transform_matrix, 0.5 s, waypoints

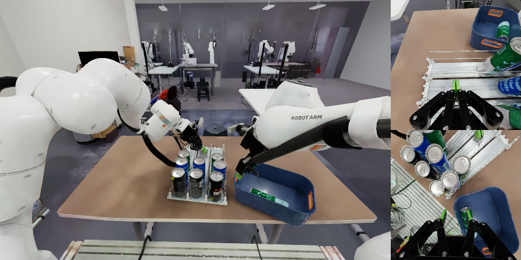R 295 -154 154, 14 25 -96, 67 -74 -9, 58. L 552 -16 69, -8 -70 -71, -99 11 0, 1. Camera -155 7 569, 88 3 -47, 3 -100 -1
right matrix: 0.730 0.670 0.138 0.295 0.630 -0.737 0.246 -0.154 0.266 -0.092 -0.960 0.154; gripper: 0.058
left matrix: -0.074 -0.994 -0.079 0.552 -0.708 0.108 -0.697 -0.016 0.702 0.005 -0.712 0.069; gripper: 0.001

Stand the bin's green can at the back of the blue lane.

right matrix: 0.626 0.774 -0.094 0.303 0.773 -0.600 0.208 -0.192 0.104 -0.203 -0.974 0.131; gripper: 0.059
left gripper: 0.000
